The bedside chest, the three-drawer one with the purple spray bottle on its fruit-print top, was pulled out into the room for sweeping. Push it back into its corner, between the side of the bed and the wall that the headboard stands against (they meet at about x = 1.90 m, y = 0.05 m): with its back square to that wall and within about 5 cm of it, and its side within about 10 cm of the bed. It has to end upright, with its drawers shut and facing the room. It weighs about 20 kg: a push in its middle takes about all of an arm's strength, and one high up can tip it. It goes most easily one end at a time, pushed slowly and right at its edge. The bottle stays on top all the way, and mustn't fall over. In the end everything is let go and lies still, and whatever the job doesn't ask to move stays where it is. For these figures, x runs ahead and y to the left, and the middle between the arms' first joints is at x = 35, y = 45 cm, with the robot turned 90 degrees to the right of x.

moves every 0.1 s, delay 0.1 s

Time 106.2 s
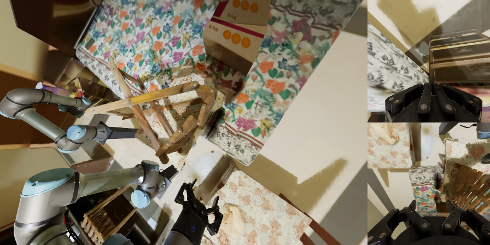C573 R490621203525588540419497558087 L128757366481575563405501470000

L500500500500500500500
L500500500
L499498496
L499498495
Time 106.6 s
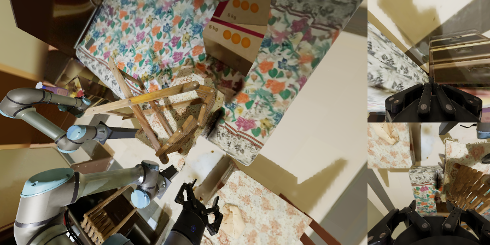C573 R490621203525588540419497558087 L128758366481576562405501470000

L499498496
L499498500
hold
L500496506501499501500
L500494512502498501500
L500493515502498502500
